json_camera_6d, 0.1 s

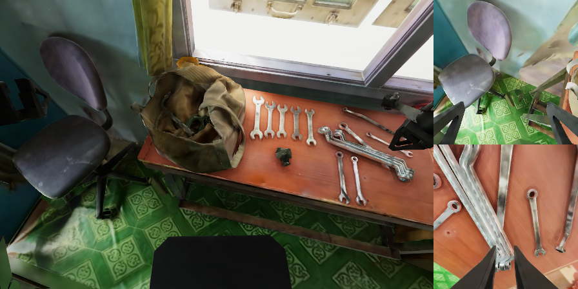R 480 0 515, -2 50 87, 77 -54 33, 21. L -394 -86 381, -18 -32 93, 97 -19 12, 99. Base. Camera 501, 1 -50 -87
{"right": {"position": [0.480, 0.000, 0.515], "rotation": [-0.636, -0.675, 0.374, 0.771, -0.542, 0.334], "gripper": 0.021}, "left": {"position": [-0.394, -0.086, 0.381], "rotation": [-0.140, -0.927, -0.347, 0.974, -0.193, 0.122], "gripper": 0.099}, "base": [0.000, 0.000, 0.000]}

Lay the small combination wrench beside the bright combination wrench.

{"right": {"position": [0.498, -0.013, 0.524], "rotation": [-0.731, -0.603, 0.321, 0.682, -0.626, 0.377], "gripper": 0.022}, "left": {"position": [-0.394, -0.086, 0.381], "rotation": [-0.142, -0.927, -0.348, 0.973, -0.194, 0.122], "gripper": 0.099}, "base": [0.000, 0.000, 0.000]}
